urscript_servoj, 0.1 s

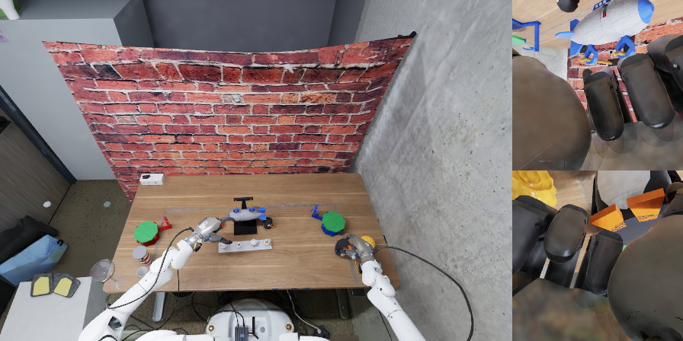R joints -108 -72 28 -108 11 -15 -1, 479 -482 107, 21 26 -94, -76 65 1, 61, tips -73 -129 230, -70 -207 230, -30 -140 134, -6 -137 140, 10 -146 127. L joints 48 64 29 -119 13 -1 1, 517 87 205, 11 -57 -82, 98 -9 20, 91, tips -73 120 218, -76 229 216, -28 153 120, -7 157 116, 12 162 110. Camera -71 -41 1339, 65 0 -76, -2 -100 -1
servoj([-1.8878, -1.2525, 0.4933, -1.8812, 0.1943, -0.2641, -0.0258]) # right
rq_move(91) # right
set_thumb([-0.073, -0.129, 0.230]) # right
set_index([-0.070, -0.207, 0.230]) # right
set_middle([-0.030, -0.140, 0.134]) # right
set_ring([-0.006, -0.137, 0.140]) # right
set_little([0.010, -0.146, 0.127]) # right
servoj([0.8442, 1.1174, 0.5014, -2.0715, 0.2195, -0.0162, 0.0127]) # left
rq_move(12) # left
set_thumb([-0.073, 0.120, 0.218]) # left
set_index([-0.076, 0.229, 0.216]) # left
set_middle([-0.028, 0.153, 0.120]) # left
set_ring([-0.007, 0.157, 0.116]) # left
set_little([0.012, 0.162, 0.110]) # left

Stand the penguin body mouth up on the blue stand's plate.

servoj([-1.8828, -1.2504, 0.4967, -1.8835, 0.1932, -0.2645, -0.0279]) # right
rq_move(209) # right
set_middle([-0.030, -0.139, 0.134]) # right
rq_move(7) # left
set_thumb([-0.073, 0.121, 0.218]) # left
set_index([-0.075, 0.228, 0.216]) # left
